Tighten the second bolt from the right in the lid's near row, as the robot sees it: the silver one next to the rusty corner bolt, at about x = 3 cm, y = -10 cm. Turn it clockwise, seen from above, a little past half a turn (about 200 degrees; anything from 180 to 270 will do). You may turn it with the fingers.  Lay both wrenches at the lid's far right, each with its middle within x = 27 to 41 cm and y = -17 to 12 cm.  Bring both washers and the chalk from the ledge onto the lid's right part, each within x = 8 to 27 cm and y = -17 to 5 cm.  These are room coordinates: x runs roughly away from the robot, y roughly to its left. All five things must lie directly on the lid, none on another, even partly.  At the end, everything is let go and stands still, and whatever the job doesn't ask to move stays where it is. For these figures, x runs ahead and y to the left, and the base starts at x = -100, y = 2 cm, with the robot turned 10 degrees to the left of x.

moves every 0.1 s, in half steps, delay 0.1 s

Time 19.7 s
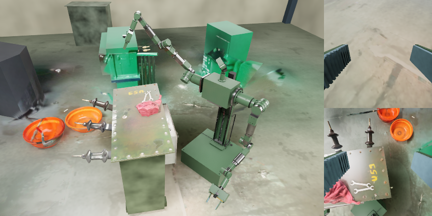C536 R413691746457590499499501600086e499688750 L603939511448566446430503571086e693862610 E457536

B509498507
hold
hold
hold
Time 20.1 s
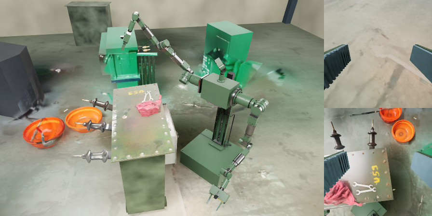C536 R411691743457590498498501600086e496688747 L604939510448566445429503570086e692862610 E457536

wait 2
R498504500e500502502
R494514496502496498500e498502506
R489528491506490494500e495506510
R483542487509486493500e491508513
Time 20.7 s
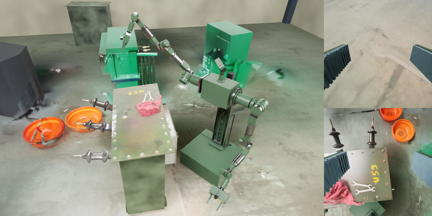C536 R410694741459591499494499600086e495689748 L604939510448566445429503570086e692862610 E457536

R479556481513482491500e492508524
R479570479515478489500e494508528
R484582475515474487500e492512532
R488594469515470487500e488518535
